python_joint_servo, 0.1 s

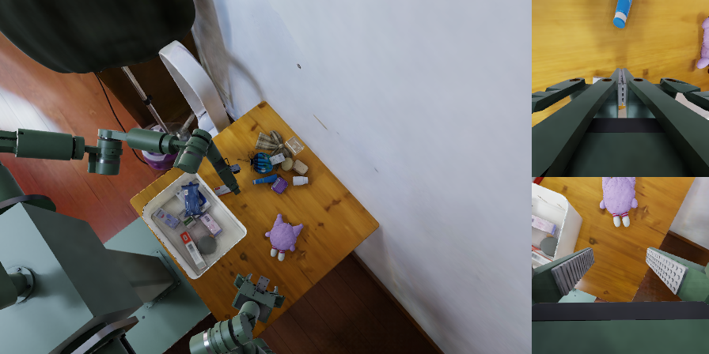R joints 153 -75 54 121 66 -133 -128, 368 -316 173, 23 11 -97, 42 -91 0, 77. L joints -137 -113 139 -58 -32 88 -48, 499 -4 29, 2 -31 -95, -13 -94 30, 0. Camera 391 -299 1239, 18 21 -96, 77 -64 0
right.servo_j([2.665, -1.308, 0.935, 2.103, 1.160, -2.324, -2.243])
right.gripper.move(0.077)
left.servo_j([-2.395, -1.964, 2.427, -1.005, -0.564, 1.537, -0.844])
left.gripper.move(0.000)

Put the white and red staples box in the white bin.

right.gripper.move(0.079)
left.servo_j([-2.440, -1.983, 2.481, -1.045, -0.546, 1.642, -0.864])
left.gripper.move(0.034)
